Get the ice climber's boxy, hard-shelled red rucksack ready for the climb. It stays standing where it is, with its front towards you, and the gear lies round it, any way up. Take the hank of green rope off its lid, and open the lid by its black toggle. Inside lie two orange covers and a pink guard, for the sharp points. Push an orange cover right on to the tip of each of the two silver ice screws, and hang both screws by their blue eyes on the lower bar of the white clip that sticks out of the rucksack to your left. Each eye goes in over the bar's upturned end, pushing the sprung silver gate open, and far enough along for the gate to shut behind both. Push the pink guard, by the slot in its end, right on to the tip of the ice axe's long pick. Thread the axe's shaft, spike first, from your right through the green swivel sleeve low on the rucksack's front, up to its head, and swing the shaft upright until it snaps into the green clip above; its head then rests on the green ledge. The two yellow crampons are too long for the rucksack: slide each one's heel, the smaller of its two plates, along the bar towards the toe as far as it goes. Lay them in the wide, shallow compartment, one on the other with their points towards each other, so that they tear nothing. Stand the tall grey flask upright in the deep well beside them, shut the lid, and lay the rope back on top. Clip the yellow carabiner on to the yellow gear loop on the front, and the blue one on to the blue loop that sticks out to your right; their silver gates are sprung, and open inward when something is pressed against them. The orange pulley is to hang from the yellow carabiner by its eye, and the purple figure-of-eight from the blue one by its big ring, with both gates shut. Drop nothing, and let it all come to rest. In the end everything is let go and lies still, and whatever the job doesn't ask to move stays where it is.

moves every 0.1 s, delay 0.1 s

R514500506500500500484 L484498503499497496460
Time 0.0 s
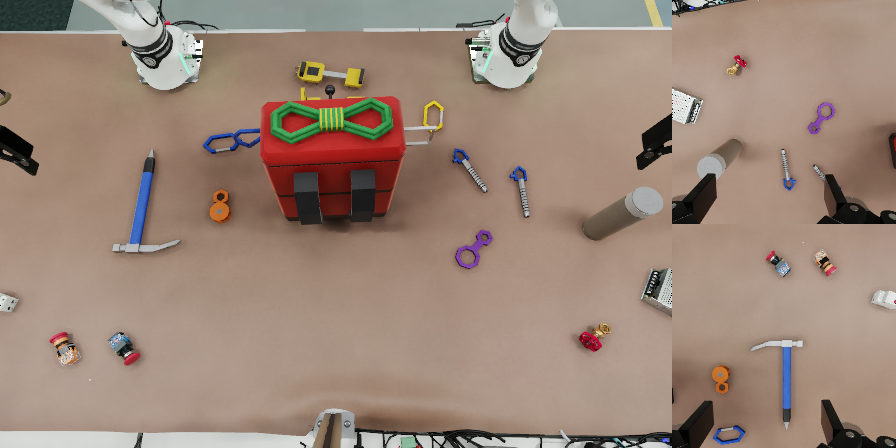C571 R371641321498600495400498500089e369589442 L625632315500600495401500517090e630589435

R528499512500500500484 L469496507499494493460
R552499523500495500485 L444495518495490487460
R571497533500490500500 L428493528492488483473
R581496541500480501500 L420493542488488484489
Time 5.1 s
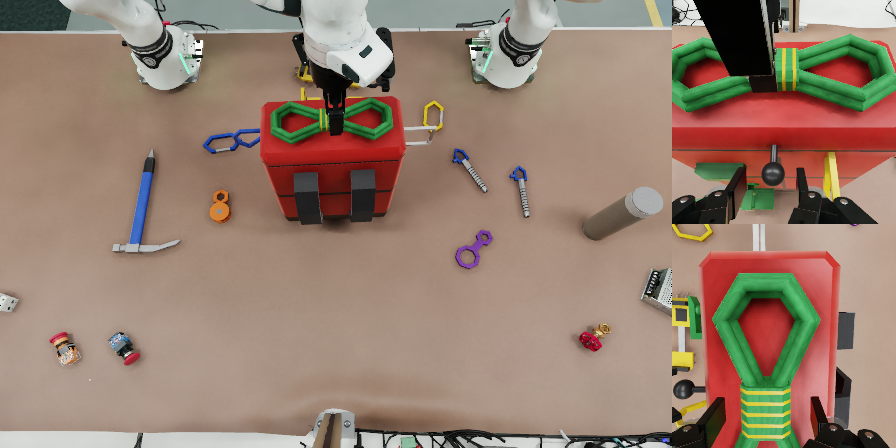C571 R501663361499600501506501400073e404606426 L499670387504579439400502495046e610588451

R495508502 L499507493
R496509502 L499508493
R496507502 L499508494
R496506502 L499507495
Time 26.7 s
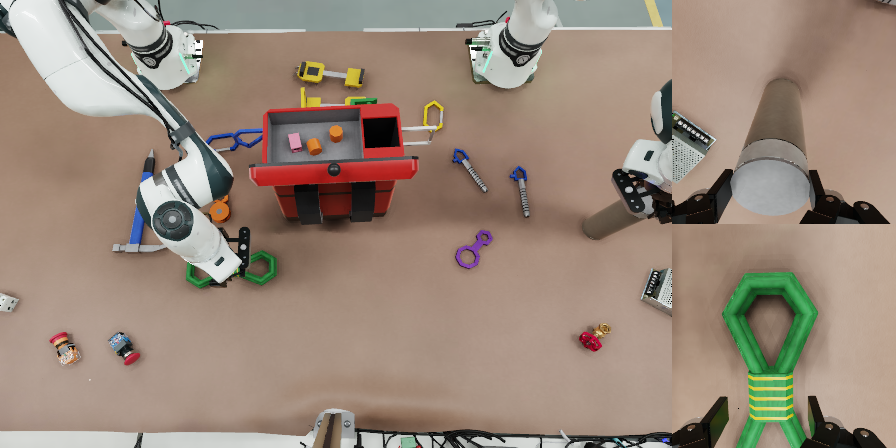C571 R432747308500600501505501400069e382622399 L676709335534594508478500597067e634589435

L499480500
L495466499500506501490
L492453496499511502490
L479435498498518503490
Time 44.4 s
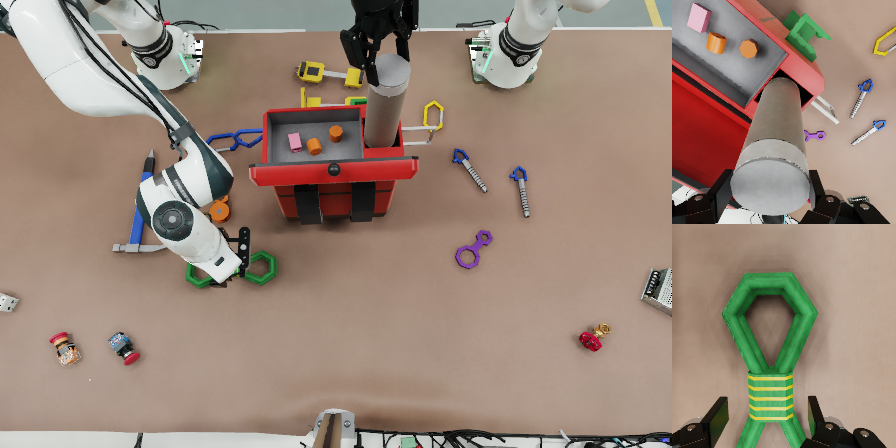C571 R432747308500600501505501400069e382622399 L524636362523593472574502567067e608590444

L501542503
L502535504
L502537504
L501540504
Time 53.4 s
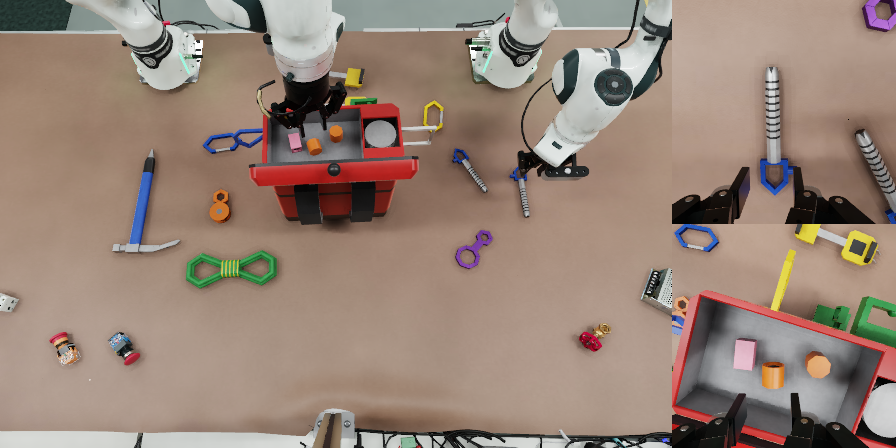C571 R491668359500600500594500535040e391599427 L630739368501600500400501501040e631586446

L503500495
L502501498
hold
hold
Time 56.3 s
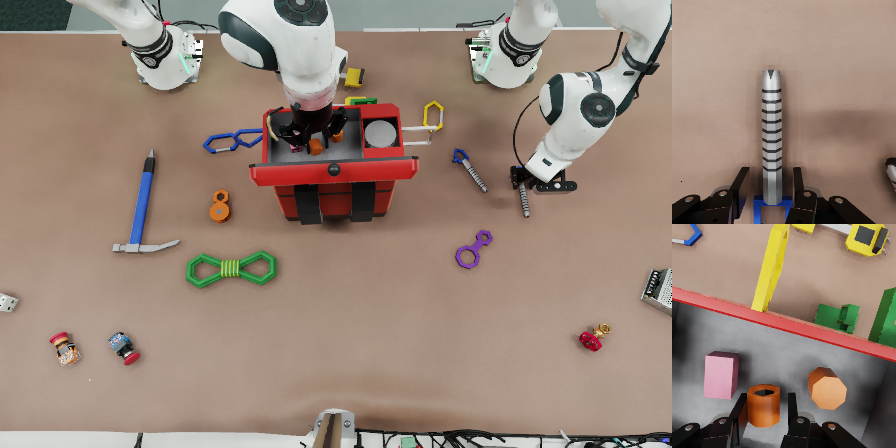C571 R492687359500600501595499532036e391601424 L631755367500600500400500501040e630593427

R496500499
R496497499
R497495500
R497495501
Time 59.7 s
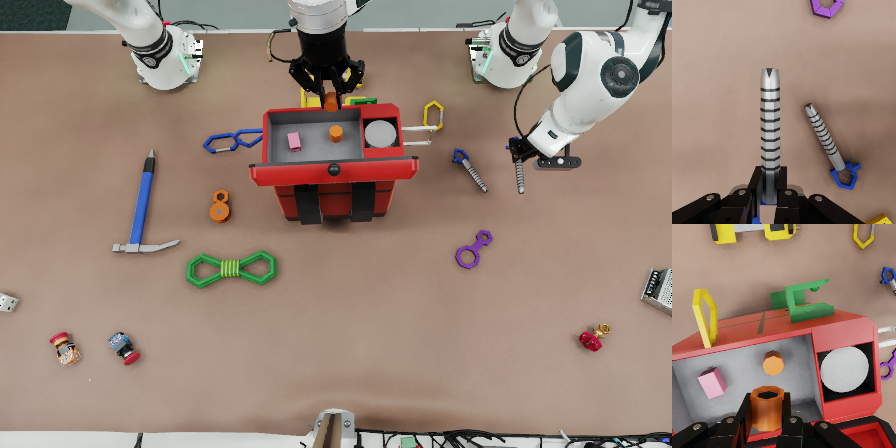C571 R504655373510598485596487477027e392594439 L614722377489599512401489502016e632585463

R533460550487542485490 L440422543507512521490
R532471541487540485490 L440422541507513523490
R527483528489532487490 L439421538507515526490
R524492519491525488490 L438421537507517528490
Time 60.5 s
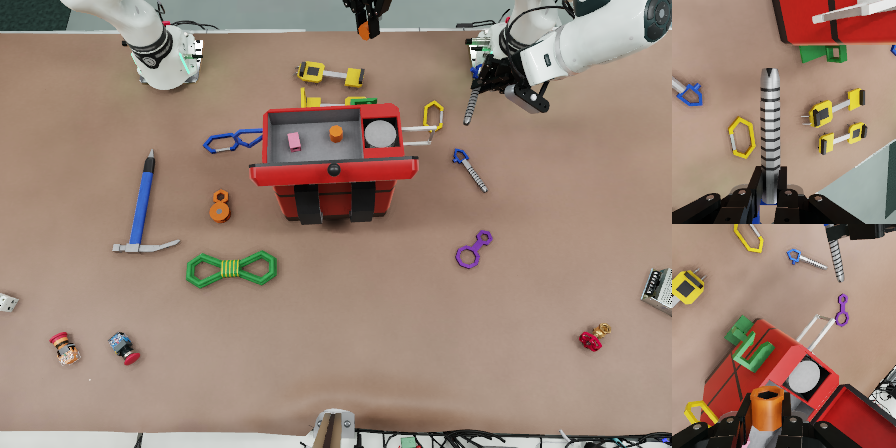C571 R518643393515593466566465434027e393591450 L576682401450579535422441521016e643589485

R503501493495500499490 L436421536504525536490
R503501493495500499490 L437422535503526537490
R503502496497500499490 L438426530502526535490
R502503498 L440431524502525534490
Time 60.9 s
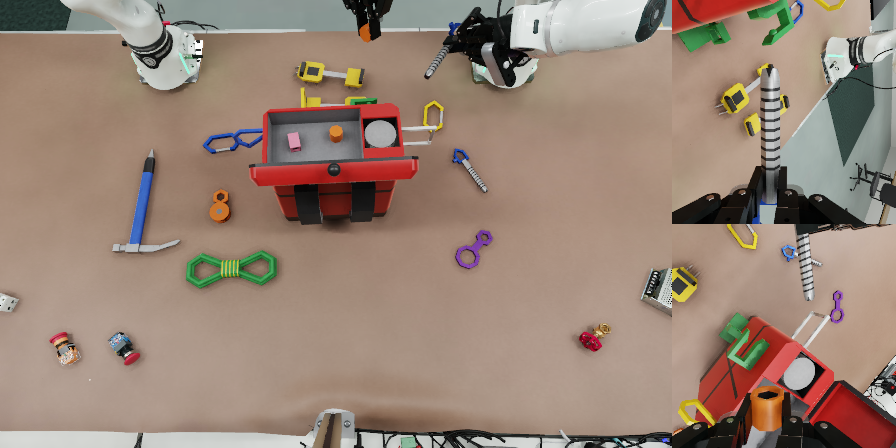C571 R518643392516592464566463435027e393591450 L557661412435557550454418533016e648589482

R501502500 L448445512502521527490
L456457502502518521490
L472472496501513513490
L485481495501509508490
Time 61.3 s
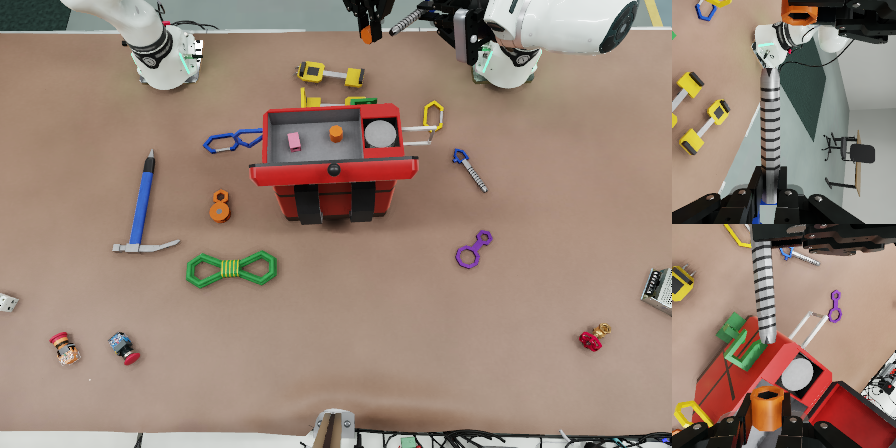C571 R519643392516591463566462435027e393591450 L544650416433543561477410538016e647587475

R499499499 L495485496501506506490
R498499499 L499485498501504505490
L501485500501503505490
L501485501501503504490
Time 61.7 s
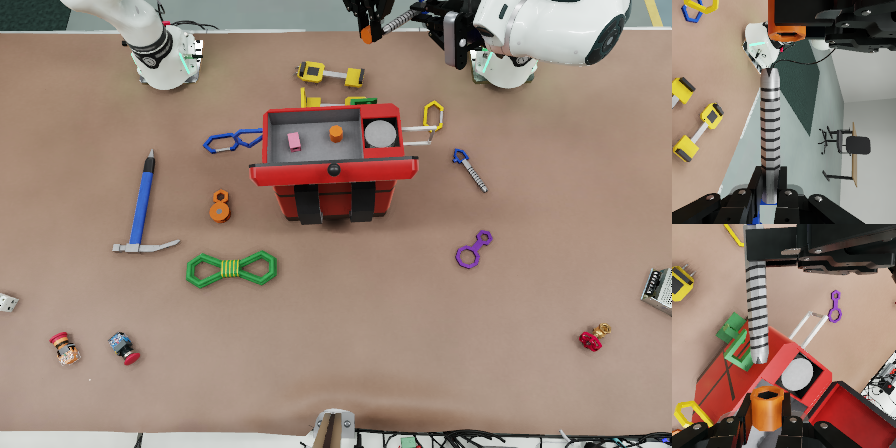C571 R519643392516591463566462435027e393591450 L541648415434541563481410538016e644586470

L500488501501503503490
L499492501501502502490
L498497500
hold
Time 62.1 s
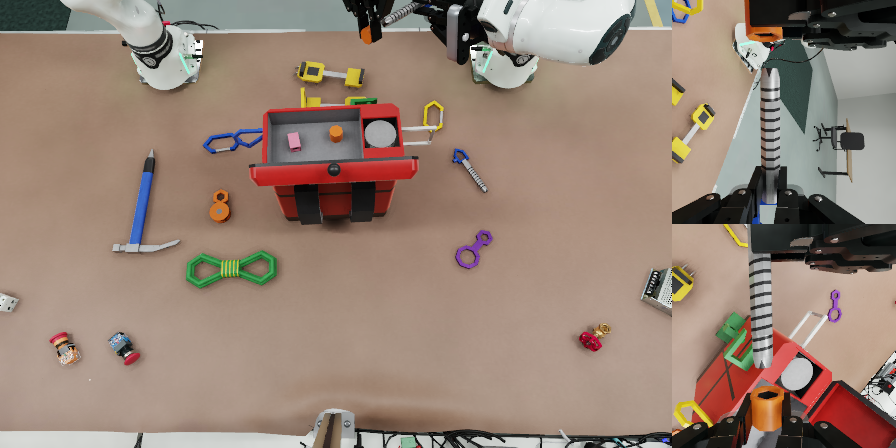C571 R519643392516591463566462435027e393591450 L541645415434538565484409538016e645586470

L499502499
hold
hold
hold
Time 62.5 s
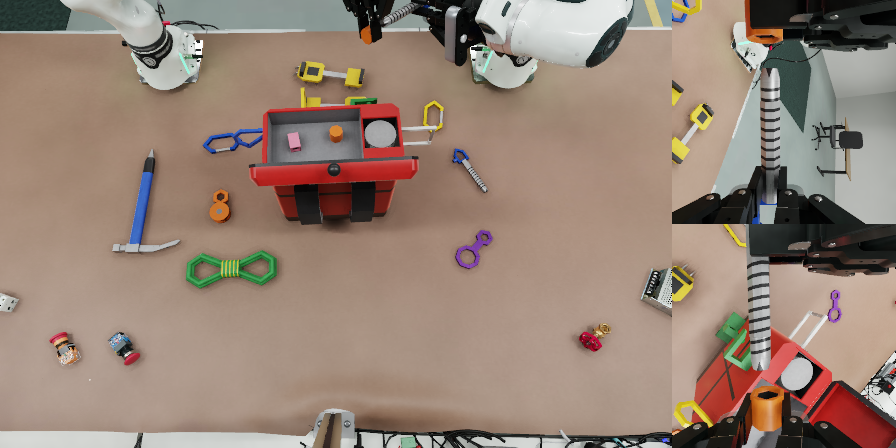C571 R519643392516591463566462435027e393591450 L541645415435538565485409538016e644586469

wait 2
R501500503499500501490
R503500506
R503500506
R504500507
R505501507498501502490
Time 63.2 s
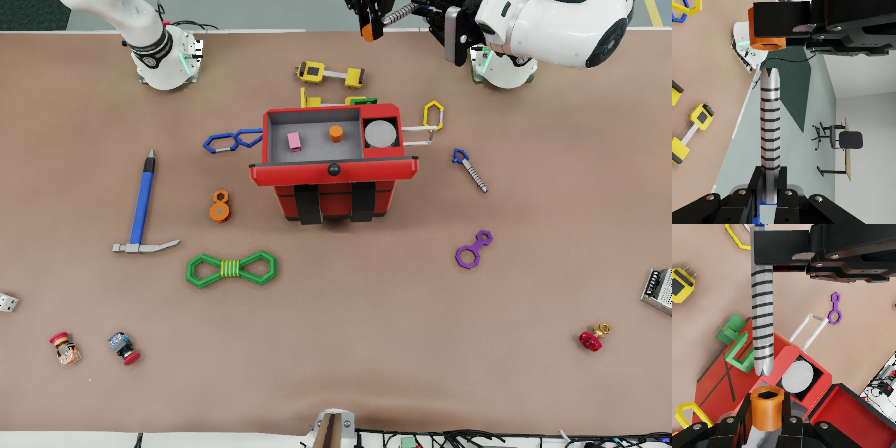C571 R520643393517591463566462436027e393591450 L541645415435538565485409538016e644586469

R505501506498502502490
R506502506499502502490
R507502505
R508502503
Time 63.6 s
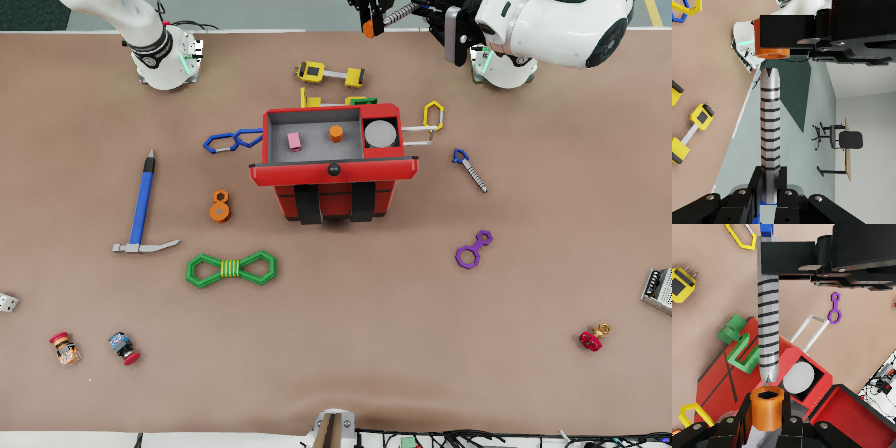C571 R520643395516591461566461436027e394591450 L541645415435538565485409538016e644586469

R509502503
R509502502
R509502501
R509502500
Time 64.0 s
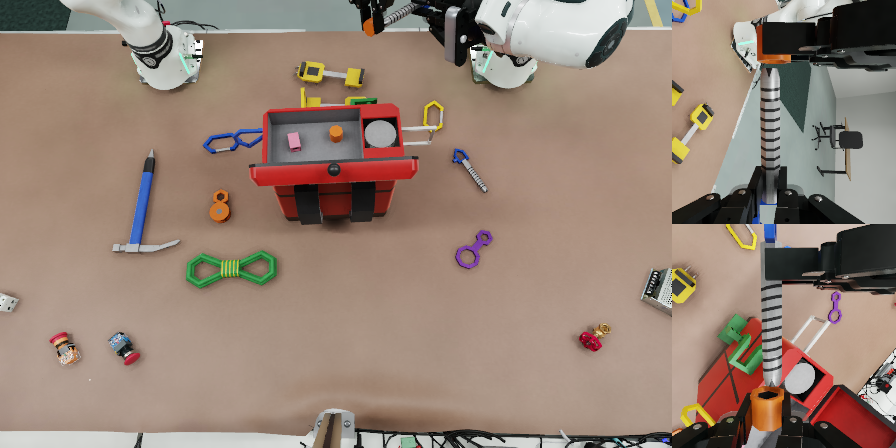C571 R520643396515591461566461436027e394591450 L541645415434538565485409538016e644586469

R509502499
R508502500
R507502499
R504501499
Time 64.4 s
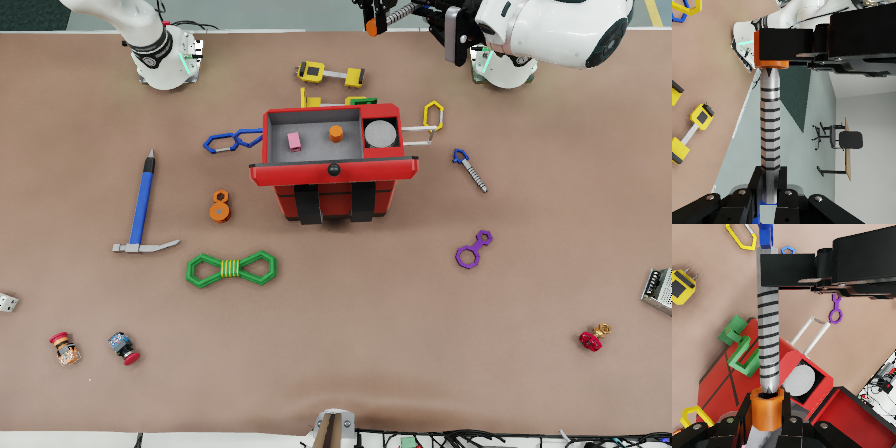C571 R522644396514591462566462435027e396592448 L541645415434538565485409538016e644586469

hold
R498498500
R498498501
R498498501
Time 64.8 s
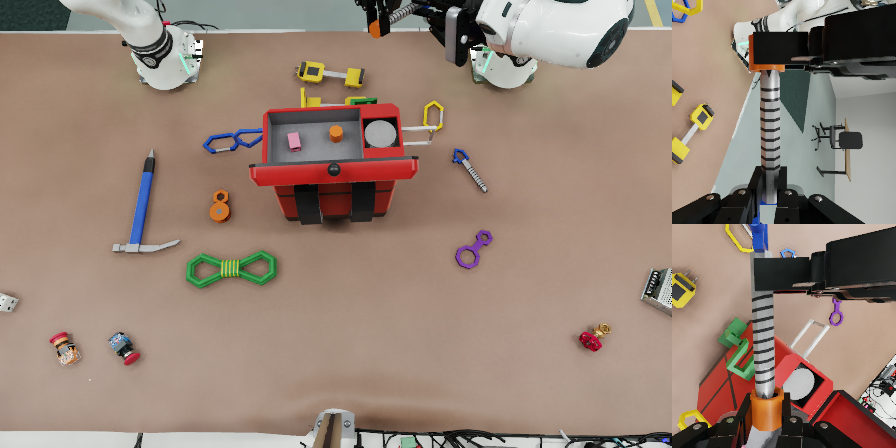C571 R523644396514592462566463435027e397593447 L541645415434538565485409538016e644586469

R497499500
R497499499
R497499499
R497499499
R497499499
R498499501
R500500502
R504501506
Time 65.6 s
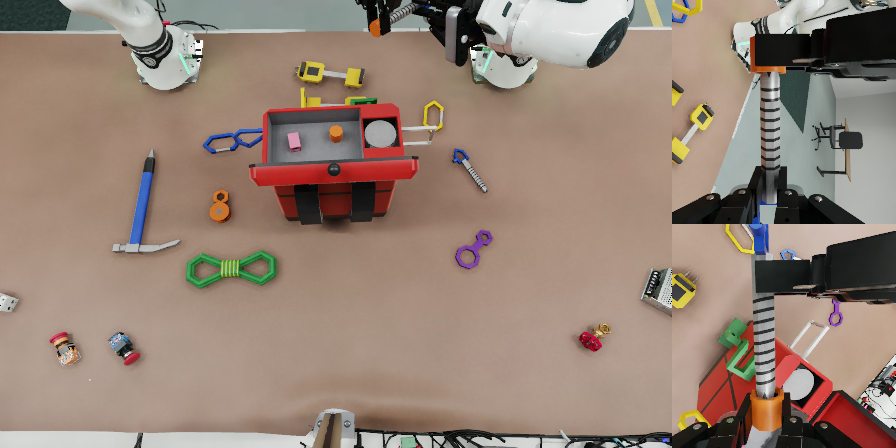C571 R523643396515591462566462435027e397593447 L541645415434538565485409538016e644586469

R506502508
R508503509
R507503506
R509504506
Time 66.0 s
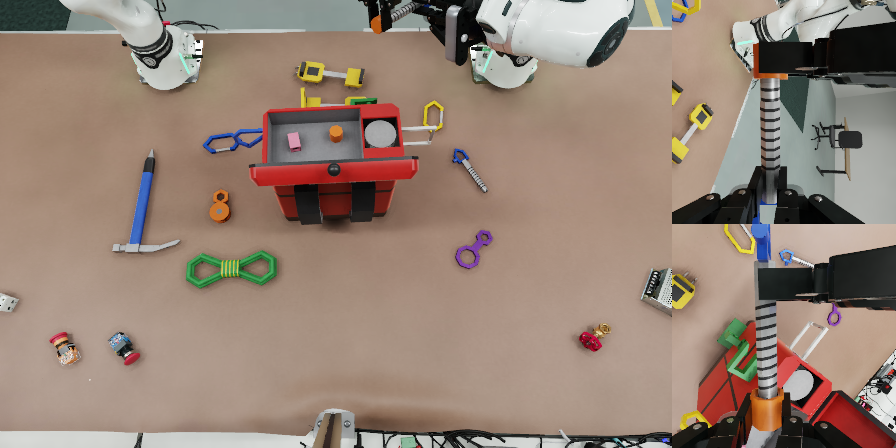C571 R524643398514591460566461435027e397593448 L541645415435538566485409538016e644586469

R511505507
R513505508 L500502499
R514506510 L500502499
R514505509
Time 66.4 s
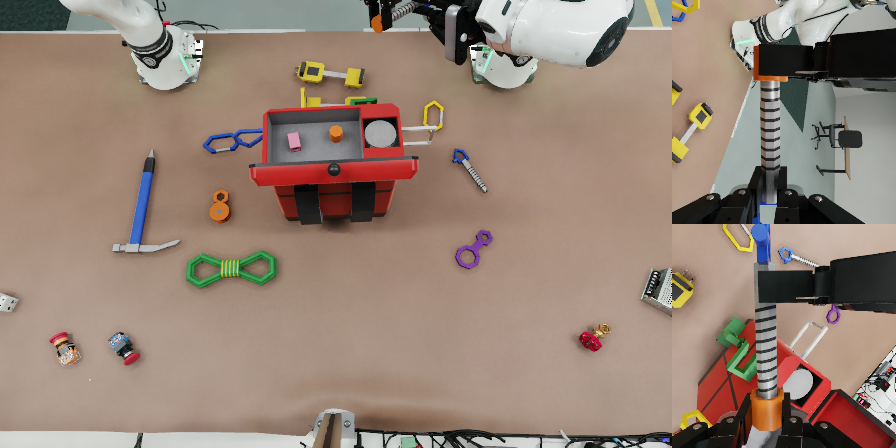C571 R524643398514590459566461435027e398593448 L541645415435538566485409538016e644586469

R513504508
R511504506
R510503506 L500501498
R510503506 L500501498
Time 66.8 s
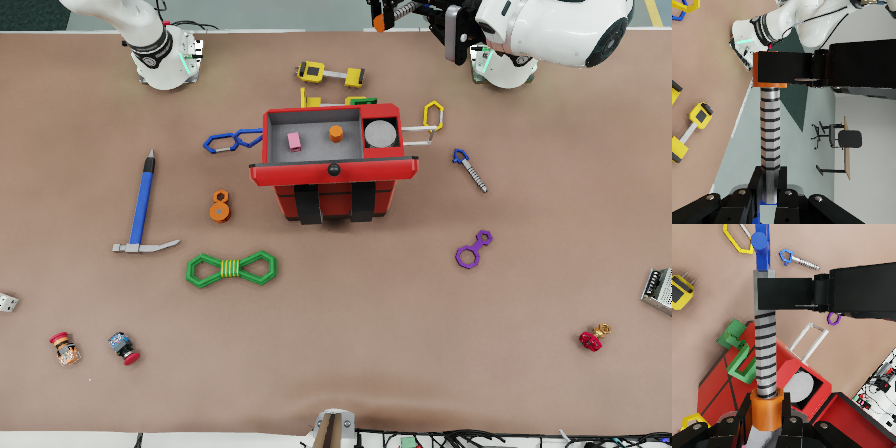C571 R525644399514590459566461435027e399594447 L541645415435538566485409538016e644586469

R510503506 L500501498
R509503505 L500501498
R508503504 L500500498
R506502503
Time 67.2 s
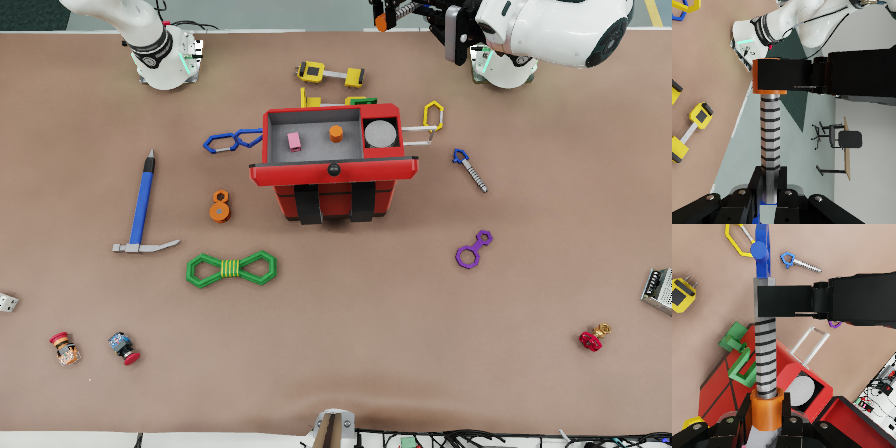C571 R526644400513591461566462435027e400594446 L541645415435538566485409537016e644586469

R505501503
R504500503 L498499499
R504500503 L498499499
R504500503 L498499499
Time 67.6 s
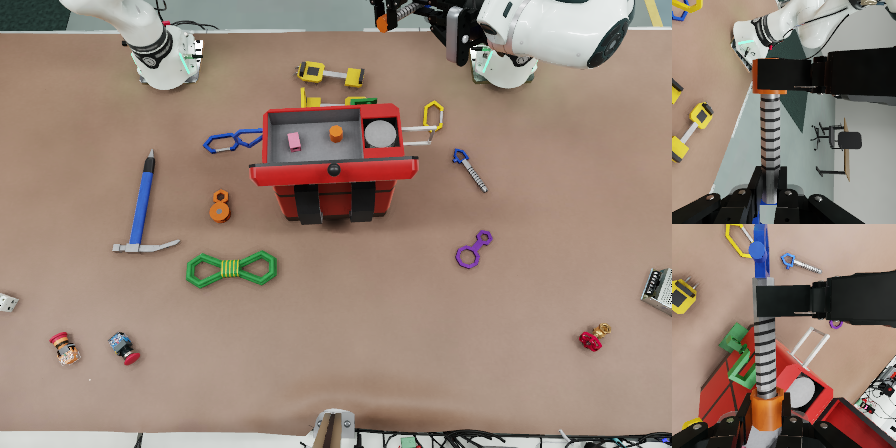C571 R526644400513591461566463435027e400595446 L542645415434538565485408537016e645586469

R504501503 L498499499
R504501503 L498499499
R504501503 L498499499
R504501503 L498500499
R504501503 L498500499
R504501503 L498500499
R504501503 L498500499
R504501503 L498500499
R504501503 L498500499
R504501503 L498500499
R504501503 L498500499
R504501503 L498500499
R504501503 L498500499
R503501503 L498500499
R503501503 L498500499
R503501503 L498500499
R503501503500499499516 L498500499
R503501503500499499516 L498500499
R503501503500499499516 L498500499
R501501502500500500509 L498499501
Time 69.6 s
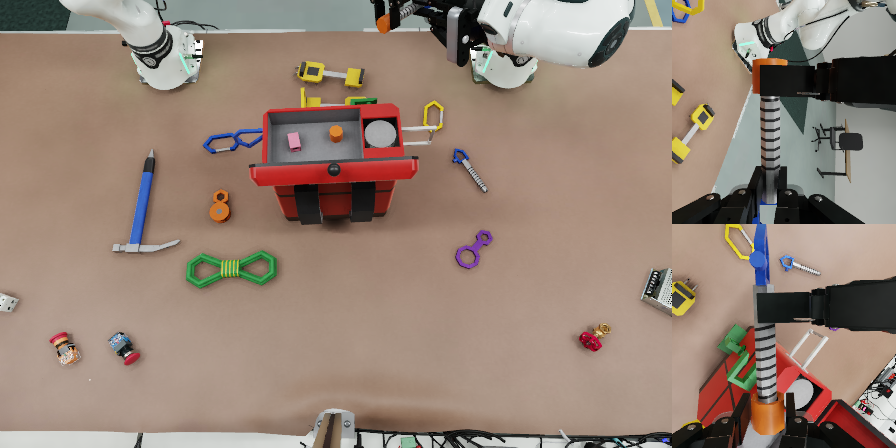C571 R528644401515591462566462435038e400595446 L541646414434538564484409538016e645586469

R494500495 L499498504
R492499490 L500498505
R491498490 L500498504
R491499491 L501498503
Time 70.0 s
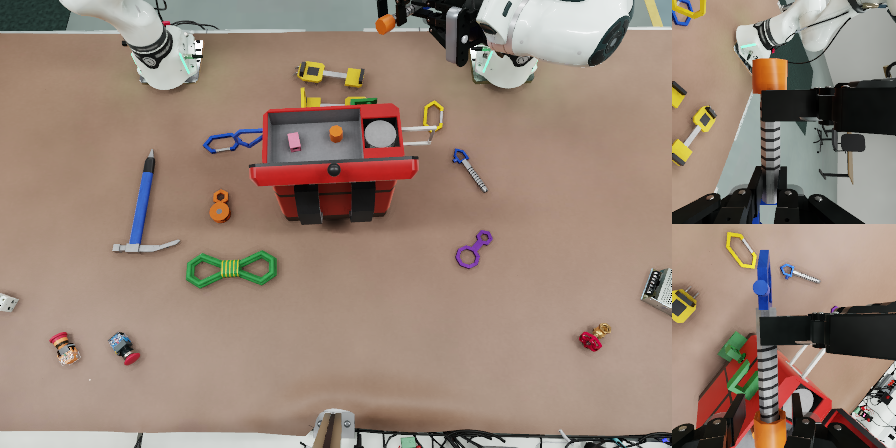C571 R529645402516591462566462435042e401595445 L541646414434539564484409539016e645586469

R493499494 L501498502
R495499497 L502498501
R497498500 L501499501
R496490504
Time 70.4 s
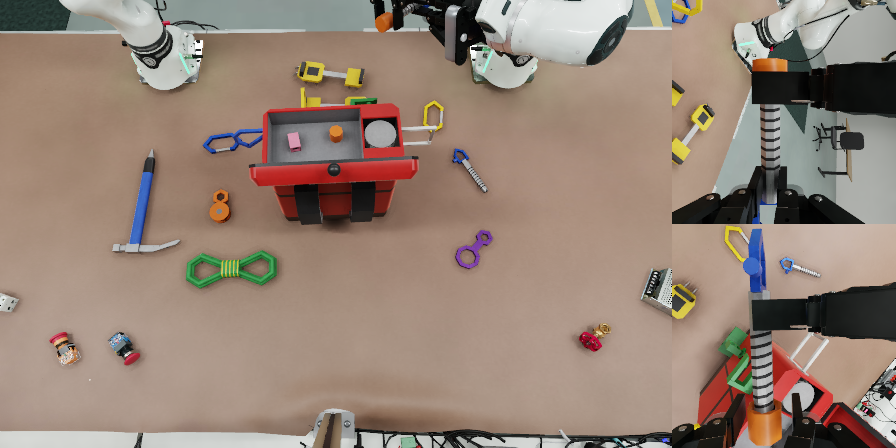C571 R528645400514591462565462434042e401595445 L541645415434538565485409538016e645586469

R495482508
R495475511
R495471514
R489473508 L504507508504497498490
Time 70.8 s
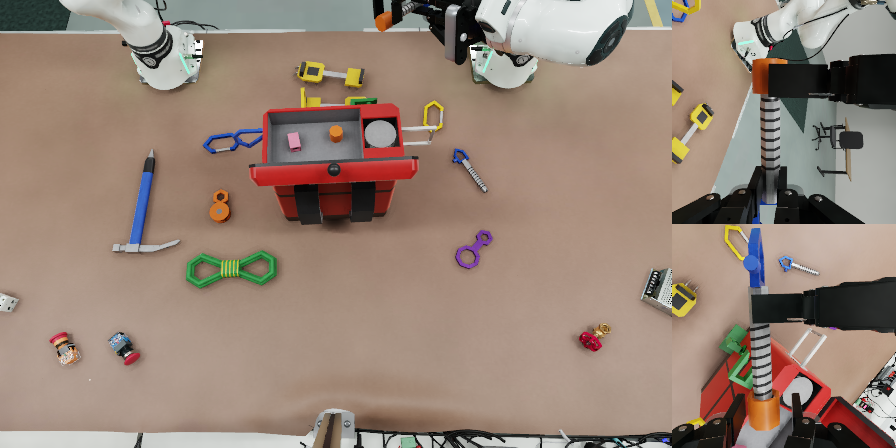C571 R527640401514591461565462434042e400595446 L541645415434538565485409538016e645586469

R483476500 L507513518509493496490
R473496479506493504500 L515528516519486492490
R464515461512488509500 L522539511527480489490
R460533447515484511500 L527547500531475488490
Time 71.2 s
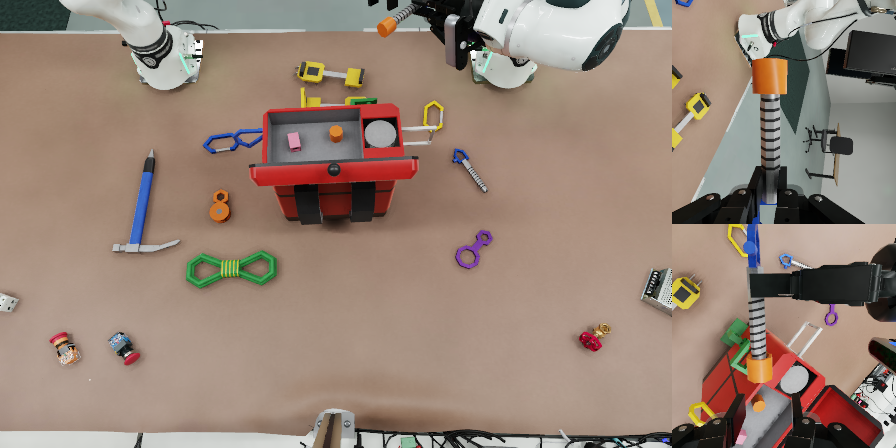C571 R521635398513592464569466437042e398594446 L543650418432534565474406521016e645586470

R461546441517484511500 L528550490533472487490
R466554446517483509500 L526550483535472488490
R473559452517483508500 L524551478536472488490
R481560460517482507500 L522552472537473489490
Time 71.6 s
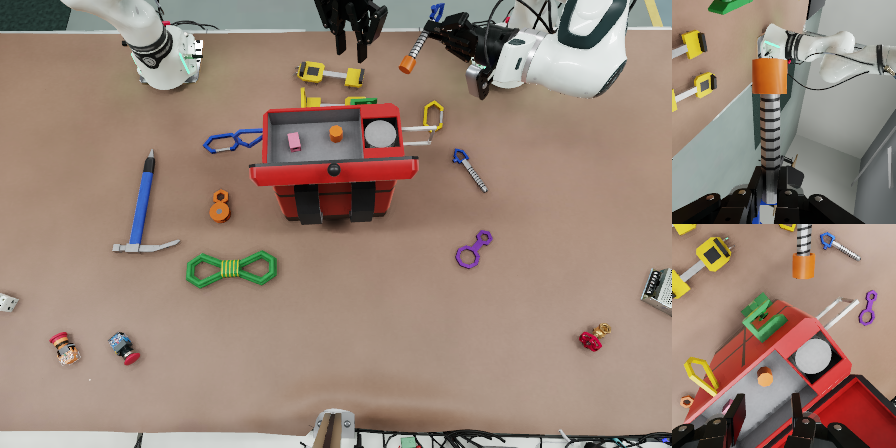C571 R508646379505597477581482444042e396595440 L551662415421524557461409484016e645586470

R486560466518482505500 L521555468538474490490
R493553478517483504500 L520556464539475492490
R498544488516484503500 L519558461539475493490
R504526498512489501500 L518558459540476494490
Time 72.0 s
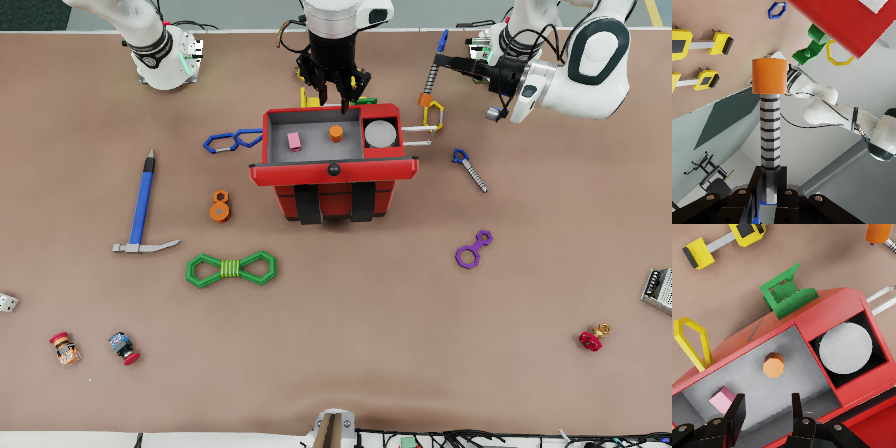C571 R501664367499600491590497457042e396599430 L557675405410513541463428442016e640585461

R507511504509493499500 L517558458541476495490
R507501507506497498500 L516556454541477497490
R507497509504498498500 L514555451541478499490
R507497510504498498500 L509552444538480501490
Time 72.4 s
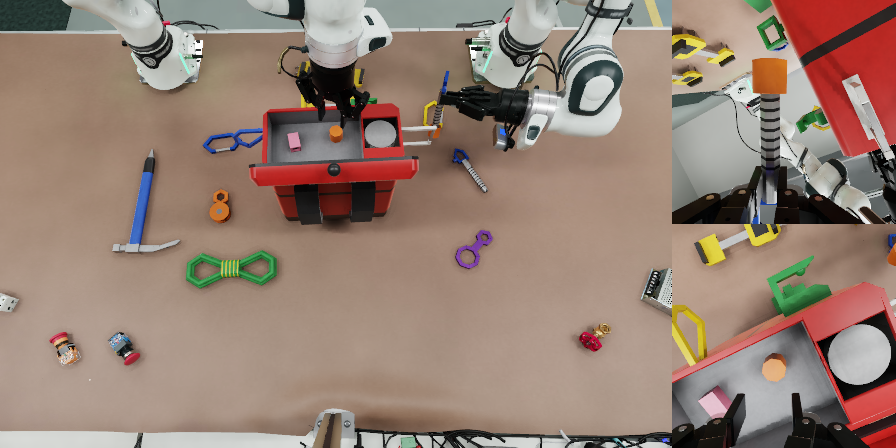C571 R501669364498600497592501462042e398603425 L562692389401504517483466408016e632588440

R507498510504498498500 L503550440536482501490
R505499508503499498500 L496540446526487501490
R503500504 L489530455518493501490
L489517474510497501490
